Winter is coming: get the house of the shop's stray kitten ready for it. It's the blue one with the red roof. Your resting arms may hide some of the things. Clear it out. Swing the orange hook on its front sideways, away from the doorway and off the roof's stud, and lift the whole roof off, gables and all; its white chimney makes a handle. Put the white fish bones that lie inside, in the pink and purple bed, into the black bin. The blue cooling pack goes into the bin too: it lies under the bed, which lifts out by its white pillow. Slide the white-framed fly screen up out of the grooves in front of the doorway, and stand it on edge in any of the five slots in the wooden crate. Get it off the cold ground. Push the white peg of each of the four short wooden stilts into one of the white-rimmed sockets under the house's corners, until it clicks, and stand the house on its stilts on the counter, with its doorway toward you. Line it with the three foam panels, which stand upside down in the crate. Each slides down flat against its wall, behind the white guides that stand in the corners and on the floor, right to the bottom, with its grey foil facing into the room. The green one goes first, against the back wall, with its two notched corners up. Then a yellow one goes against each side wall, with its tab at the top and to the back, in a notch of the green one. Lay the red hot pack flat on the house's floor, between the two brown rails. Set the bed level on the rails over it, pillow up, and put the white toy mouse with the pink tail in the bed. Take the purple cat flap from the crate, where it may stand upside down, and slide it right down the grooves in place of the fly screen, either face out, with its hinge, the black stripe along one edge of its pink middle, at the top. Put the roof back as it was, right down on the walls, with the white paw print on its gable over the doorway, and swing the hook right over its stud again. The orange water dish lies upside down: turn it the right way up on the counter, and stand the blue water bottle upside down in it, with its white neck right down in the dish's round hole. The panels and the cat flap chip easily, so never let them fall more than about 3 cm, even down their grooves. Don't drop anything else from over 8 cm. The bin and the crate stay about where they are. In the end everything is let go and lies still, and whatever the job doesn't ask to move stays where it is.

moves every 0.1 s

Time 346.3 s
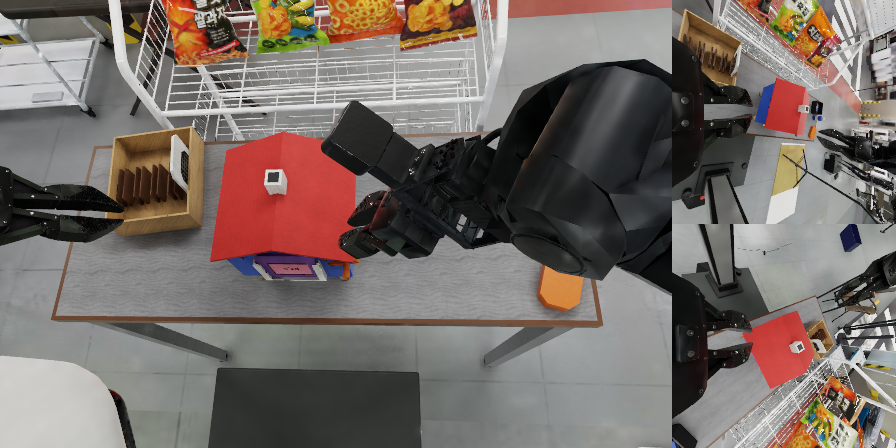C567 R486647306447582521547508588021e578585243 L409642314568571516522500403018e320576234

R513517482490521509500
R507518486489522509500
R505521487487523509500
R501521490485523509500
R500522492484524509500
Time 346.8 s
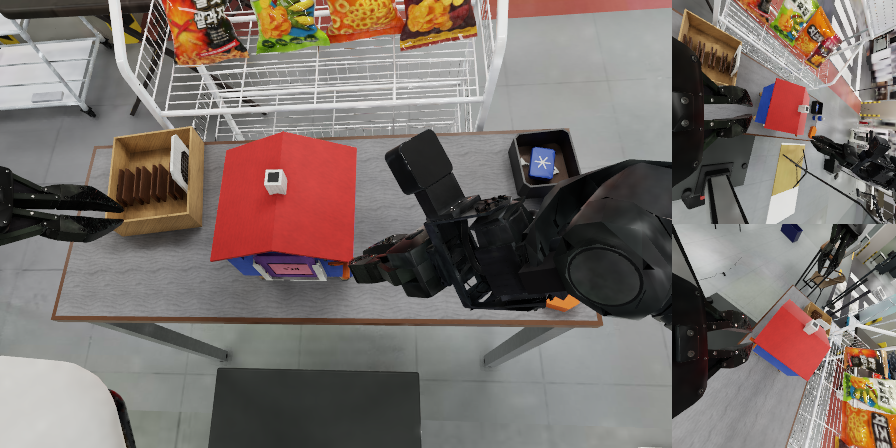C567 R488656300443578526575536556021e582582230 L409642314568571516522500403018e320576234

R498522492484524510500
R499523491484523509500
R499519492487519507500
R498515493489516506500
R498510494493511504500
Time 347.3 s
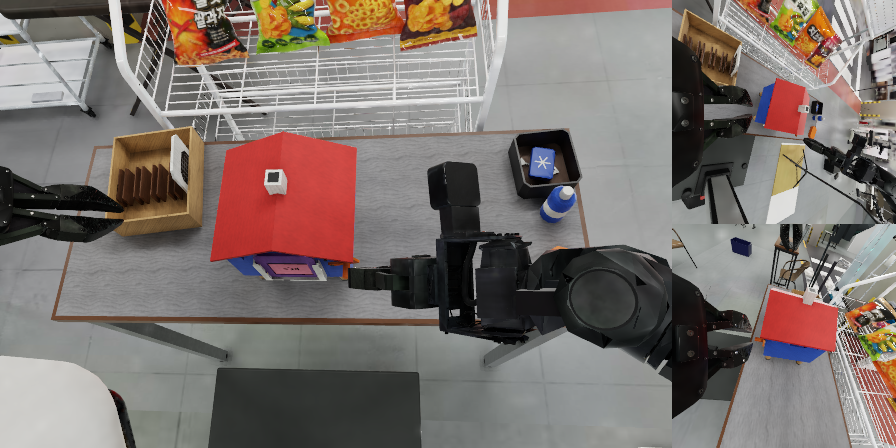C567 R487665297442576529581556517021e583583227 L409642314568571516522500403018e320576234

R499506496496506502500
R499502498498502501500
hold
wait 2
R497503502
R494507504
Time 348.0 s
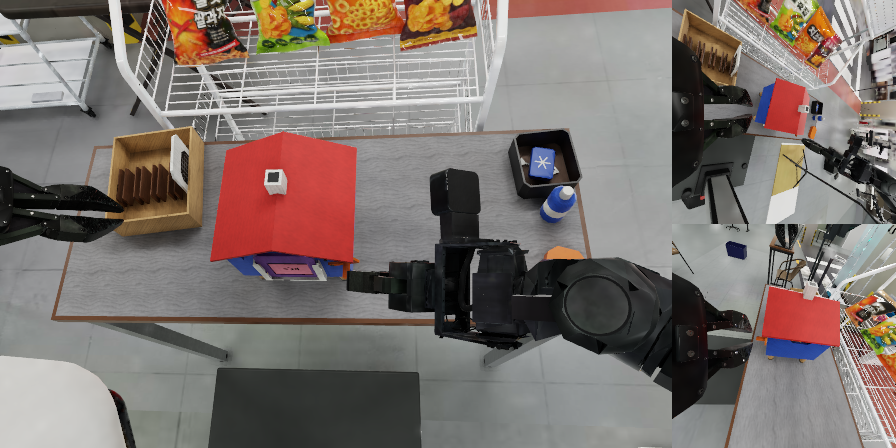C567 R486666296442576528581557513021e583583227 L409642314568571516522500403018e320576234

R491513507
R489516509500501501500
R490515507
R493513505
R495508504
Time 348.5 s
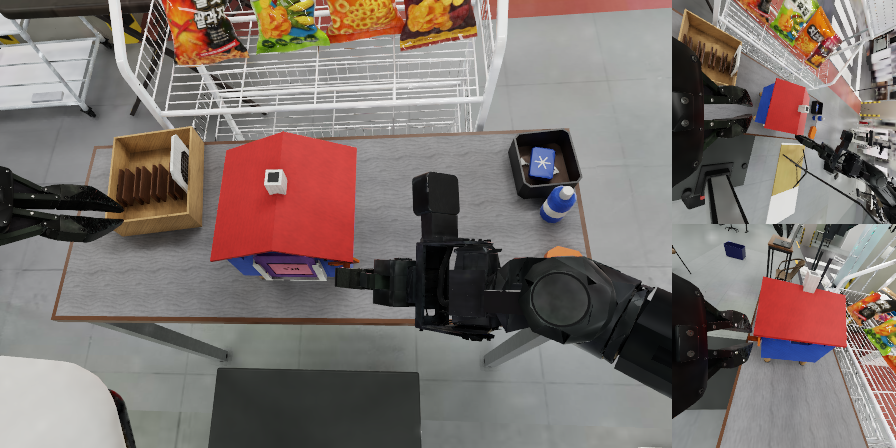C567 R481674299441576529581558512021e581591232 L409642314568571516522500403018e320576234

R497505503
R498499502
R498495501
R493491502
R490489503
